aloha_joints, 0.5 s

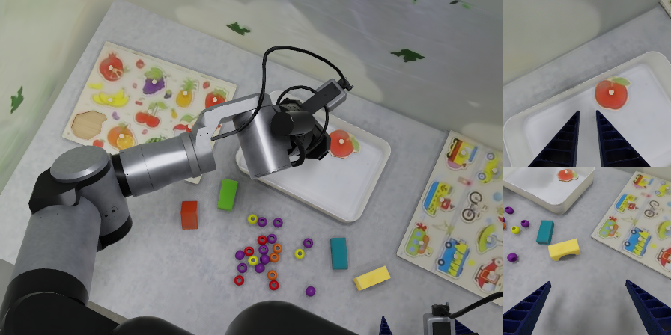R joints 18 -73 31 -137 -2 30 -45, 255 -217 82, 61 36 -71, 51 -86 0, 103. L joints -49 32 -46 -81 36 56 67, 517 69 59, 51 -27 -82, -47 -88 0, 24. Camera 124 33 1119, 24 11 -96, 41 -91 0
[-0.854, 0.558, -0.806, -1.405, 0.633, 0.984, 1.162, 0.23, 0.318, -1.270, 0.547, -2.400, -0.036, 0.530, -0.790, 1.00]

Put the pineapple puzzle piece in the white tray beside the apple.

[-0.658, 0.877, -0.679, -1.537, 0.862, 0.879, 1.370, 0.24, 0.318, -1.270, 0.547, -2.400, -0.036, 0.530, -0.790, 1.00]
